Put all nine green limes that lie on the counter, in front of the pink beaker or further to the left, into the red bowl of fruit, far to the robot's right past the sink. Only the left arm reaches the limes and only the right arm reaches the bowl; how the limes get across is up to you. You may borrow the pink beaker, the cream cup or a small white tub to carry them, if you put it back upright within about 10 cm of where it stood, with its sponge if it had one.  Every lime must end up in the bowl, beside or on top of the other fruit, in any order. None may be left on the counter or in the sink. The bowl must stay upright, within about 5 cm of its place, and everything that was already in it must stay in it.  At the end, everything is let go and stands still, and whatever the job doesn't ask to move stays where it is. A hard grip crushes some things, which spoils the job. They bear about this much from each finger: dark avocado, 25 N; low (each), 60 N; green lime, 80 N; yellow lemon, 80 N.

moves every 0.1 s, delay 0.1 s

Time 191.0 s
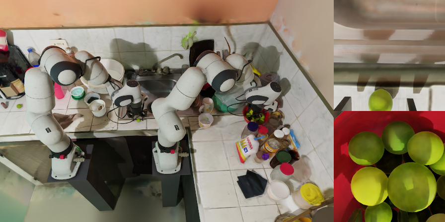C551 R641779465499598522530521407043e547646423 L444791465500600501600500505059e377637423

R472459497495500501500 L459452503
R464466494494500501500 L455457502
R459476491493501502500 L455463500
R463483488493501502500 L469476497498502499500
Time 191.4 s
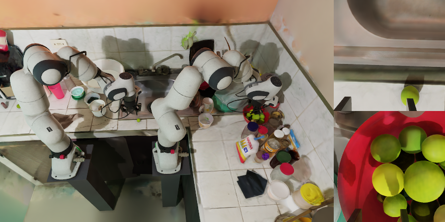C551 R637772468499598521532520407043e543642423 L431778468499600501600501506059e367630416

R464487487492501502500 L471478497498502499500
R464488487492501501500 L472478499498502498500
R462488488492500500500 L468475501497502498500
R466487488493500500500 L472477502498502498500
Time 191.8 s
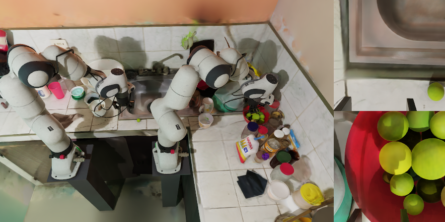C551 R630772467498598517532517407043e539639423 L422771468498600501600502506059e358627408

R465487489493500499500 L470475503498501497500
R464487488492499498500 L469473503498501497500
R461488488491499498500 L465472503498501497500
R466488489493499498500 L472476503499502497500
